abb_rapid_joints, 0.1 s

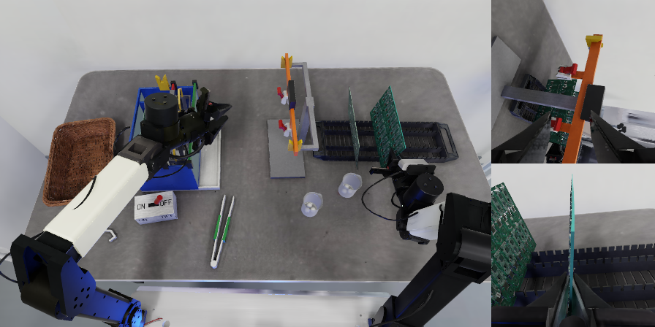R joints -17 112 35 68 -17 4, 457 -384 99, 99 3 -17, 1 -99 -12, 2. L joints -19 91 76 -7 23 -79, 443 81 286, 66 -65 -37, 27 -26 93, 31. Camera -7 5 870, 47 4 -88, 4 -100 -2
T_ROB_R: MoveAbsJ [-16.8,111.6,34.5,68.0,-17.1,3.6], vmax, fine, tool0;
T_ROB_R: g_MoveTo 1.7;
T_ROB_L: MoveAbsJ [-18.7,91.1,75.8,-6.6,23.0,-79.4], vmax, fine, tool0;
T_ROB_L: g_MoveTo 31.1;

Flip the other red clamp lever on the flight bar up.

T_ROB_R: MoveAbsJ [-16.9,111.7,34.6,68.1,-17.1,3.6], vmax, fine, tool0;
T_ROB_R: g_MoveTo 13.6;
T_ROB_L: g_MoveTo 31.6;
